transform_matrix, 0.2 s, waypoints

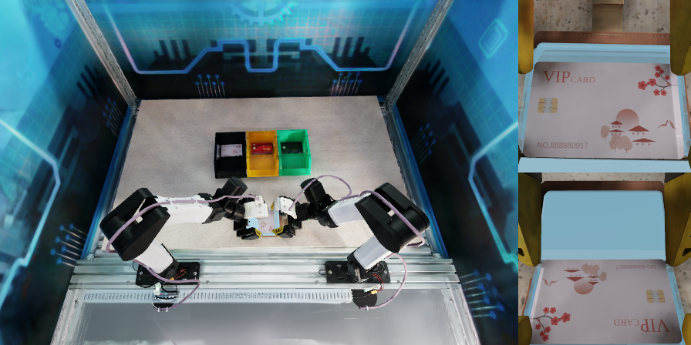R 176 -44 28, -2 86 -51, 100 2 0, 80. L 173 13 24, 0 -67 -74, -100 -2 1, 89. Camera -166 0 942, 50 1 -86, 0 -100 -1
right matrix: -0.009 1.000 -0.022 0.176 0.512 0.024 0.858 -0.044 0.859 -0.004 -0.512 0.028; gripper: 0.080
left matrix: 0.021 -1.000 0.002 0.173 -0.744 -0.017 -0.668 0.013 0.668 0.013 -0.744 0.024; gripper: 0.089

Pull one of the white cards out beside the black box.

right matrix: 0.073 0.997 -0.036 0.165 0.595 -0.014 0.804 -0.058 0.801 -0.080 -0.594 0.003
left matrix: 0.051 -0.999 -0.008 0.168 -0.776 -0.034 -0.629 0.023 0.628 0.038 -0.777 0.013; gripper: 0.090
